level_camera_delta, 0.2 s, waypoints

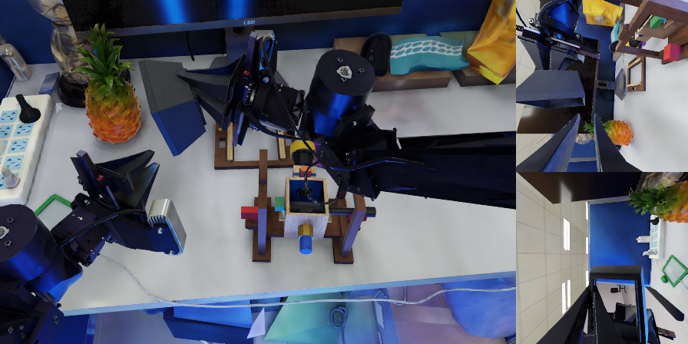R -86 322 385, -95 -15 26, -16 99 -2, 6. L -139 404 321, 48 3 88, 10 99 -9, 22. Camera 607, 0 80 61, 100 0 0

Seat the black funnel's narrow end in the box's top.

R501497499501500501494 L501493508511497499499
